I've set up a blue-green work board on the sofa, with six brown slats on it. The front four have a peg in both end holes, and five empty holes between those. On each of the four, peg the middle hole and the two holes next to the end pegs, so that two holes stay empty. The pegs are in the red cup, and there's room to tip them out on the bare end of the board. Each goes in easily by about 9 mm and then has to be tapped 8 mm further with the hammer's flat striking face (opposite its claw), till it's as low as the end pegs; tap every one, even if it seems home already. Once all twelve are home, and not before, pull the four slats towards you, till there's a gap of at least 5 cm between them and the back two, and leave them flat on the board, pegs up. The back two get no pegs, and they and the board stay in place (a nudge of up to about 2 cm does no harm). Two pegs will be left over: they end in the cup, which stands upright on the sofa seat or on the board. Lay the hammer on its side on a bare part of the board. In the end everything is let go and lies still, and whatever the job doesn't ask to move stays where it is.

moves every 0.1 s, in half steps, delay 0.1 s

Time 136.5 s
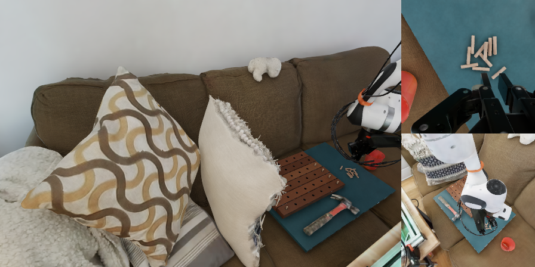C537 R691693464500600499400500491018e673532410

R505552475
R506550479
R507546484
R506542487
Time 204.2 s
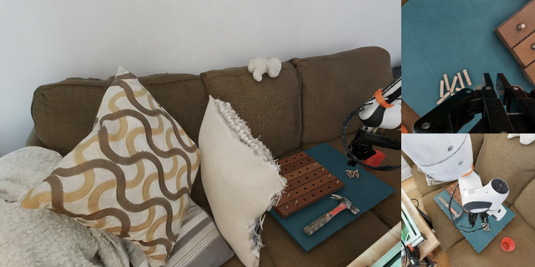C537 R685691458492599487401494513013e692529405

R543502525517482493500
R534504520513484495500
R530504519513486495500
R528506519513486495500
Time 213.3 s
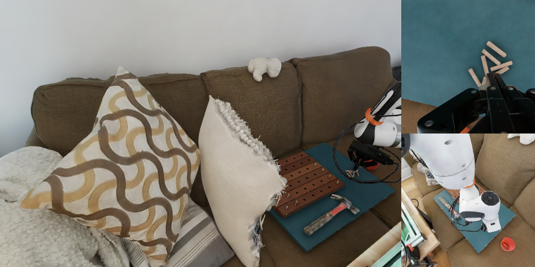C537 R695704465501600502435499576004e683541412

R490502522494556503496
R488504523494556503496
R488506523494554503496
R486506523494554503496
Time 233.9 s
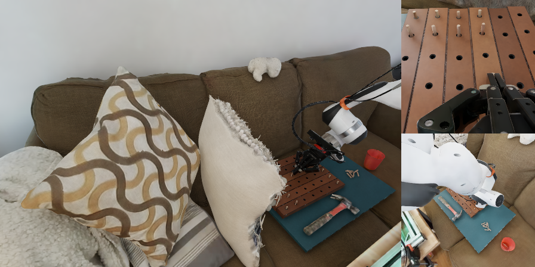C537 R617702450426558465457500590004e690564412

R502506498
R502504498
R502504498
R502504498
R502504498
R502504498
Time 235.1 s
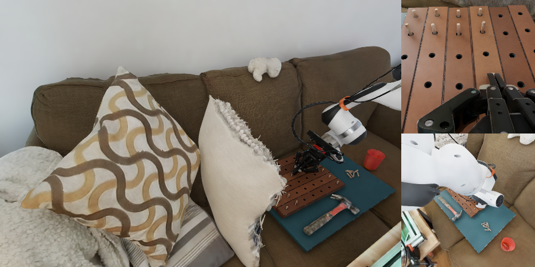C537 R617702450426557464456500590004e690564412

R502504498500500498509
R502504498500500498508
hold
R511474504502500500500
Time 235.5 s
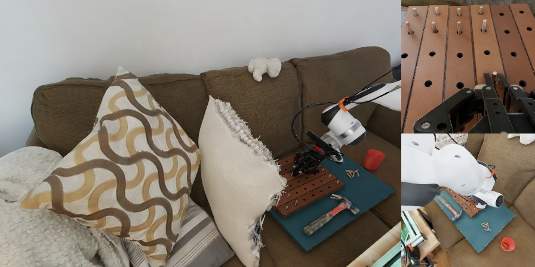C537 R617703449427558464456500590013e689564412

R522450508
R547436514509492492500
R572424517514486489500
R571426509514486487500
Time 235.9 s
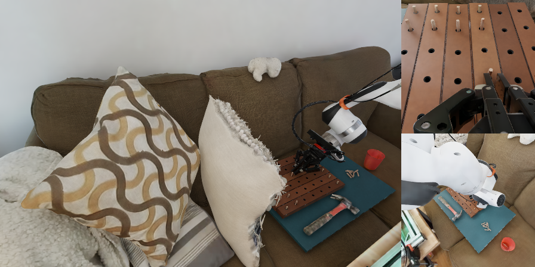C537 R621700453429561464454498589013e690561412

R582428501516482487500
R588434494519478484500
R586442490519478484500
R592448493521476482500
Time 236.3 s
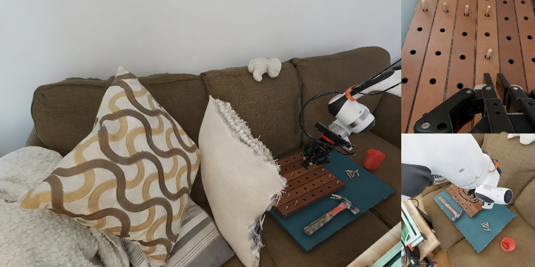C537 R633694456439571464444493583013e690552412

R597452494521474480500
R588458492519476482500
R588464494521476482500
R590472493523474480500
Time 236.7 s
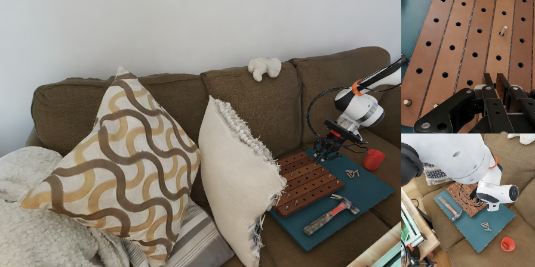C537 R645692459448578465435490575013e691545411

R582476491521476482500
R586476492521476480500
R591476495523474480500
R582476493521476482500
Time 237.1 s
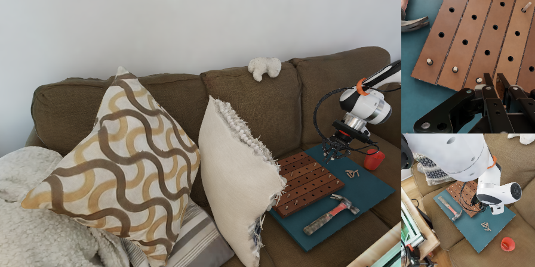C537 R658693461461587470425489566013e691541410

R584476494521476482500
R588476494523474480500
R580476491519478482500
R584476491519476482500
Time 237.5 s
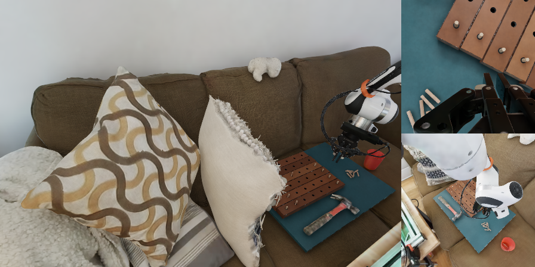C537 R672693464474594477416490553013e690538409

R586476494521474480500
R580476491519478482500e490454488
R582476491521476482500
R580476491519476482500
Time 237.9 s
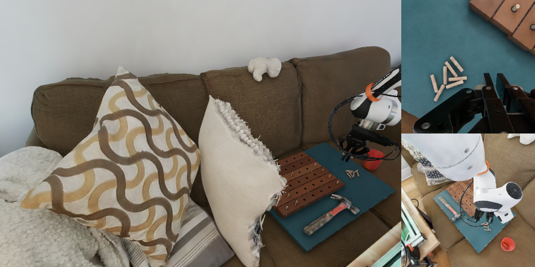C537 R683694467484598485410492543013e690536409

R575476490519478484500
R552476484512484490500
R543476482511488492500
R537476483509488492500
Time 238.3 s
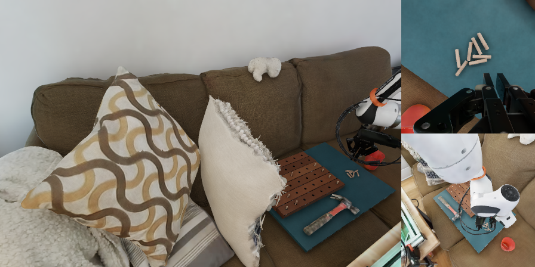C537 R693694469493599492406496534013e689535409

R536476483509490492500
R533476482507490493500
R527476481505492495500
R523476480505494495500
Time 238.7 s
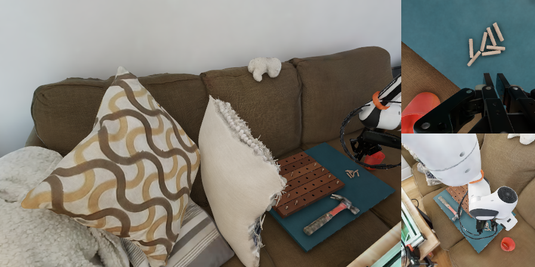C537 R698694470497600497404498529013e689535409

R523476480503494495500
R521476480503494495500
R521478480503494495500
R516478479
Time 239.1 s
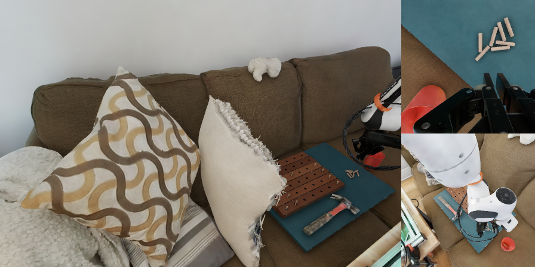C537 R701694471500600499403500526013e689535409

R510478476
R505478475
R503478475
R502478475
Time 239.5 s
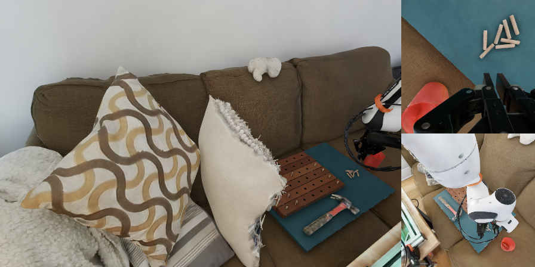C537 R702694471501600500403501525013e689534408

R502478475
R502480477
R500486480
R499492486
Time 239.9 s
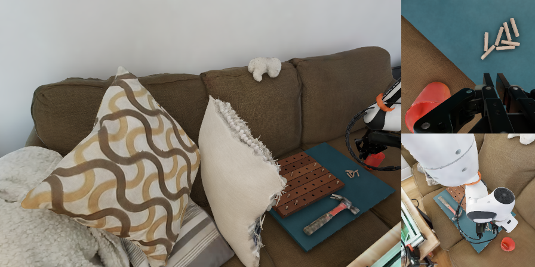C537 R702691468501600500403501525013e689532408

R499498492
R500504498
R500506502
R501506504
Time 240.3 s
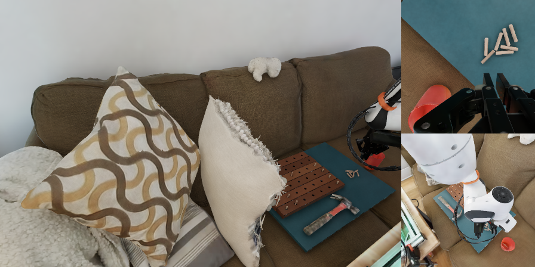C537 R702691467501600499403501525013e689531407

R501504504
R501504504
R499504504
R499506504
R497504505
R497504505
R494524491
R492544477
R489560463
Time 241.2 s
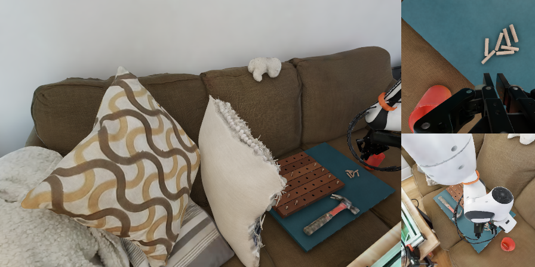C537 R702692466501600500403501525013e689532408

R490568455
R493552465
R496546470
R499536474
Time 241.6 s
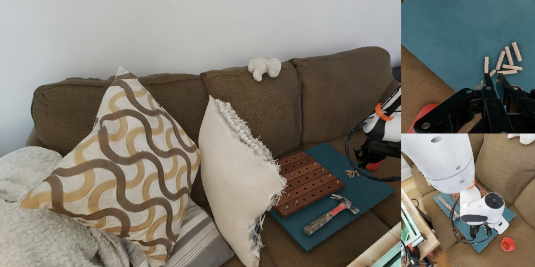C537 R700701461500600500403500525013e690537409

R502534475
R502528479
R505526485
R506524491
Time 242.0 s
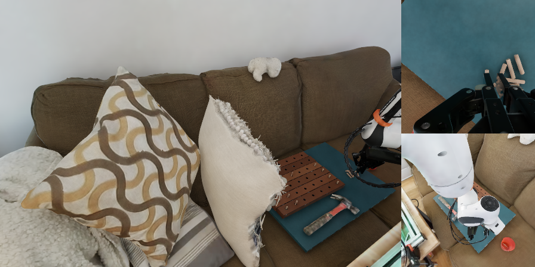C537 R698705458499600500403499525013e690541410

R509518494
R510514498
R510514500
R513512502
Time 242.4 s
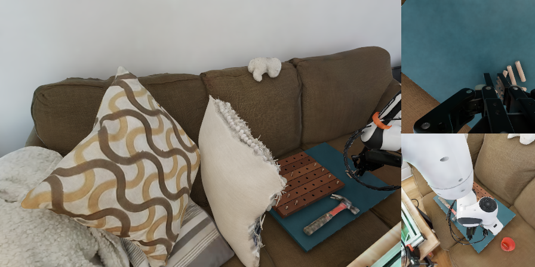C537 R698706457499600500403499525013e690542410

R513514504
R513512504
R513512504
R513512504
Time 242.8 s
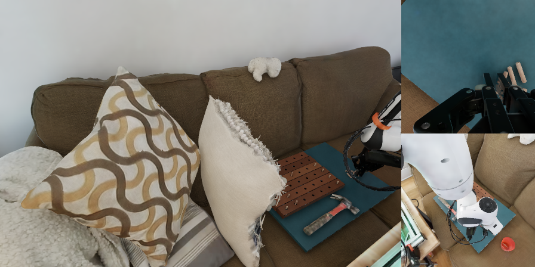C537 R698707457499600500403499525013e690542410

R513512504
R513512504
R513512504
R513512502
R513512502
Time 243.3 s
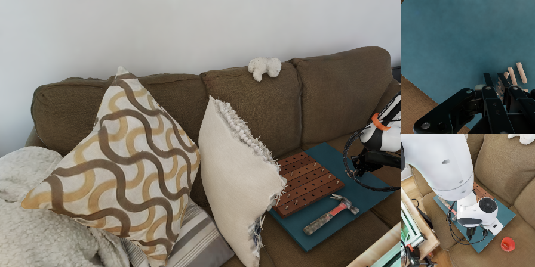C537 R698708457499600500403499525013e690543411

R513512502
R509510502
R507510503
R507508503
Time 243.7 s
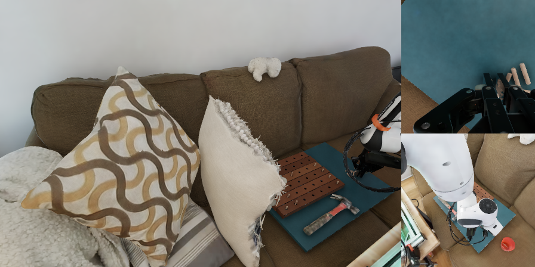C537 R699709457499600500403499525013e690544411

R507508503
R505508503
R503508504
R500508502
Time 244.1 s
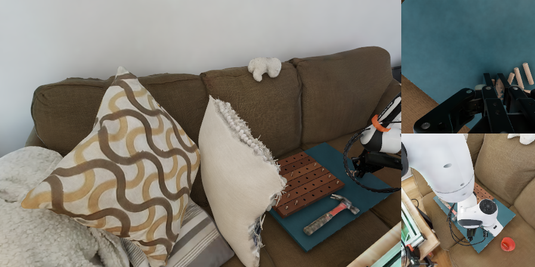C537 R700709457500600500403500525013e690545411

R500506502
R500504502
hold
hold
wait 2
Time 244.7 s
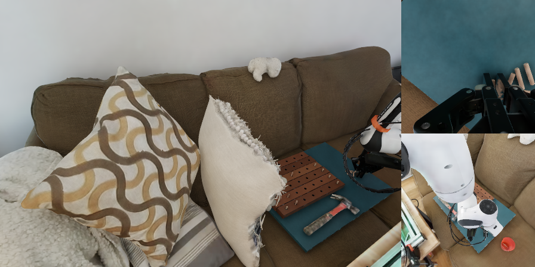C537 R700710457500600500403500524013e690545411

hold
hold
hold
hold
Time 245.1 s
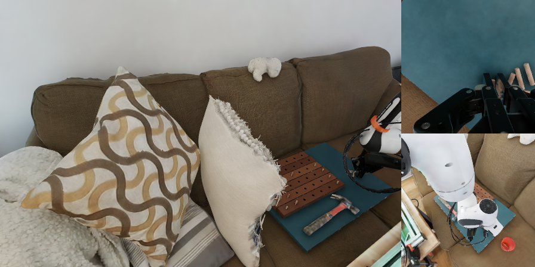C537 R700710457501600499403501524013e689545411

hold
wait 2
R500504502500500500487
R498504502500500500487
R500504502500500500490
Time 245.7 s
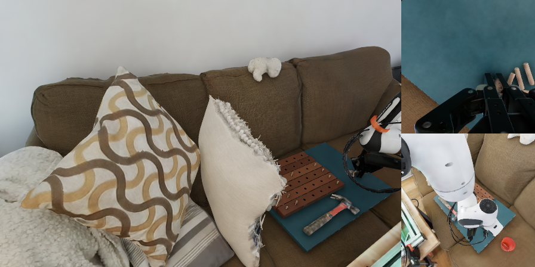C537 R699710458501600500403501524005e689545411

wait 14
R498500488
R496496478
R495480474
R495462472
R492458479500514502496
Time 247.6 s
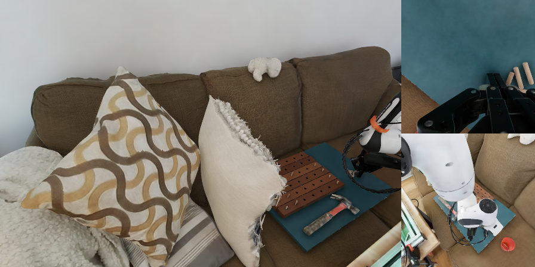C537 R699710457501600501403501525005e689545411

R490454488498526502496
R487454498498540502496
R485458505498548502496
R479462508496552503496
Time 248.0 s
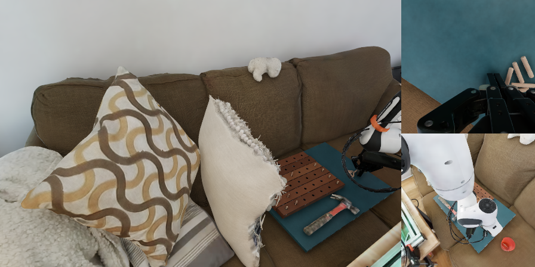C537 R699708459501600502410500543005e688544411

R478468512496554503496
R480472514494556503496
R483474515494556503496
R485476517494556503496
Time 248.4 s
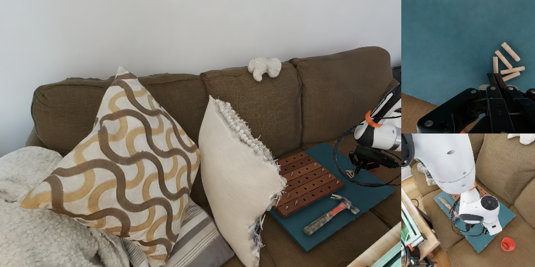C537 R697707463501600502425499566005e684544412

R487478517494556503496
R486482515494556503496
R484486515494556503496
R484488515494556503496
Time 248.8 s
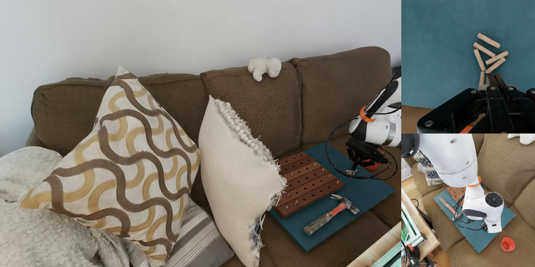C537 R696705468501600502446499584005e679544413

R483492517494556503496
R483494517494556503496
R483494517497556505496
R486504511497542505496
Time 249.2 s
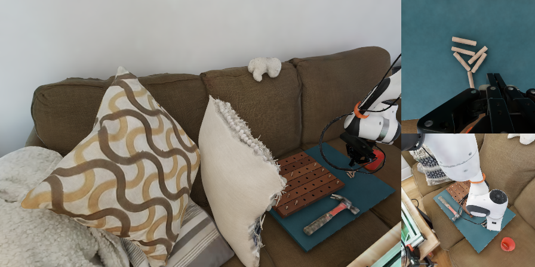C537 R695705472502600502468499595005e676545413

R489510504497530505496
R491514496495520505496
R494516491495514505496
R494514491495508505496
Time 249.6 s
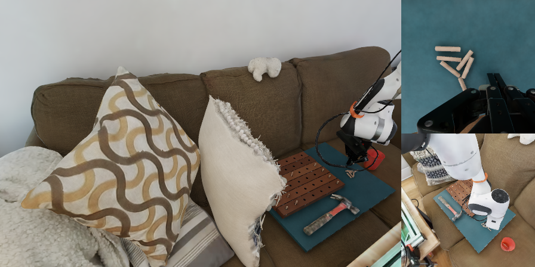C537 R695708473502600502479499598005e674549414

R492510491495506505496
R490506492495504505496
R490504490495504505496
R490502490495504505496
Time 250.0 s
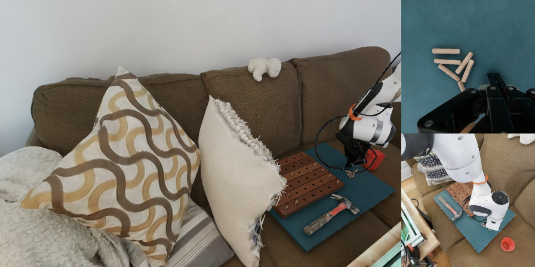C537 R695710473502600502479499598005e674550414

R490500490497504505496
R490500490497504505496
R490500490497504505496
R490500490497504505496
R490500490497504505496
R490500490497502505496
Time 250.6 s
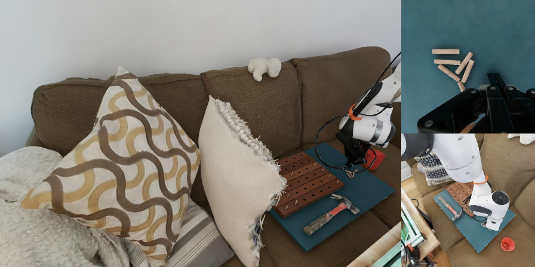C537 R695710473502600502481499598005e674551414

R490500490
R490500490
R490500492
R492500491
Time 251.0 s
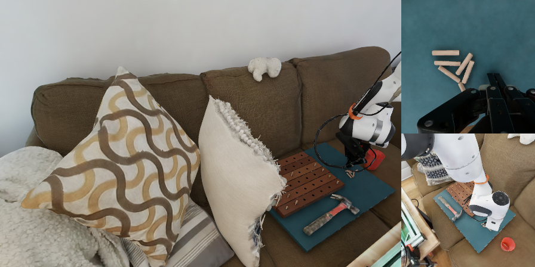C537 R695710473501600501482499598005e674551414

R492500491
R492500491
R492500491
R492500491
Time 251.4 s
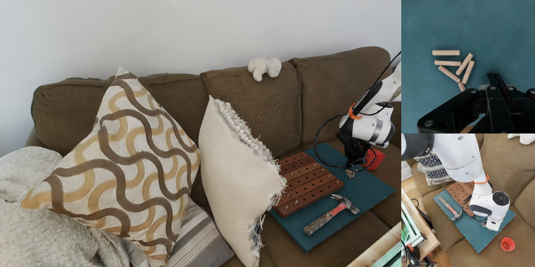C537 R695710473501600501481499598005e674551414

R492500491
R492500491
R492500491
R492500491
R492500491498500502520
R492500491498502502520
R492500491498500502518
R498500490498500500508
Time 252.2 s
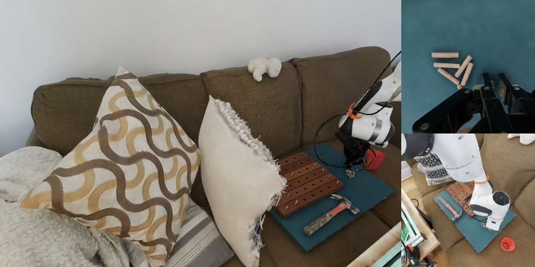C537 R693710473500600501481499598024e673551414

R500500500
hold
hold
hold
R502496500502500491500
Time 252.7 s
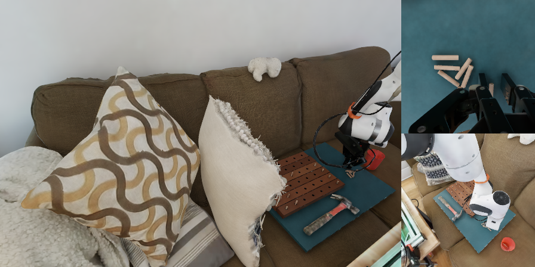C537 R693710473500600500481500598024e672551414

R504494501503500485500
R509492502507500470500
R513492504510502457500
R520492507514502446500
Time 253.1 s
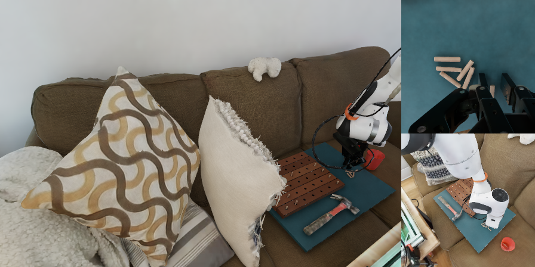C537 R692710472508600500480502598024e664552414

R522492508516502442500
R527492511517502440500
R531492513520502441500
R535492516520500441500
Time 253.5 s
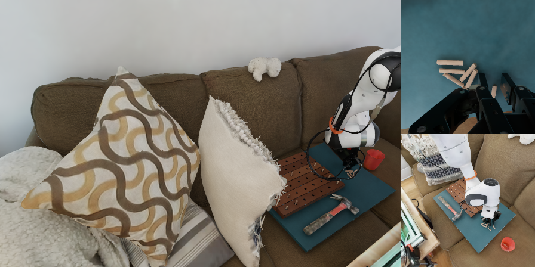C537 R692709471537593504481504598024e638561407

R538490517520500441500
R536492518516500456500
R527494525513498473500
R520496531512498488500
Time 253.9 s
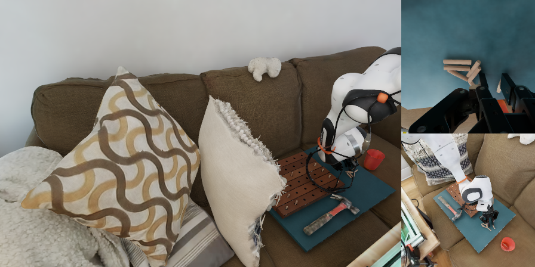C537 R694709470555583508481503598024e623570400

R518498531507500497500
R518498531508502501500e523502516
R514500530506502501500
R509502529506500501500
